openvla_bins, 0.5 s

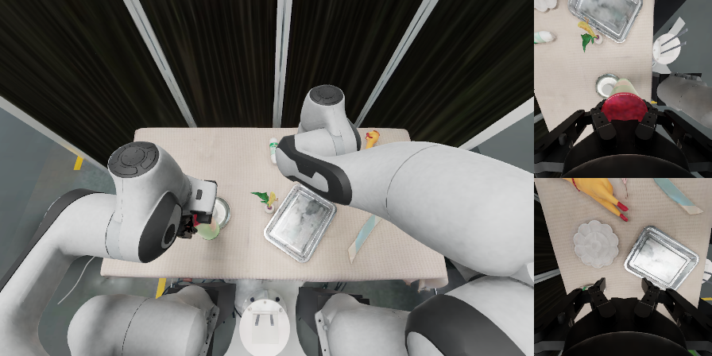R 127 -44 785, 1 39 92, -9 92 -39, 72. L -194 105 637, -1 41 91, -8 91 -41, 66. Camera 882, 0 -40 -92

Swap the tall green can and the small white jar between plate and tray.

227 98 141 128 128 127 217 231 124 130 128 128 129 78
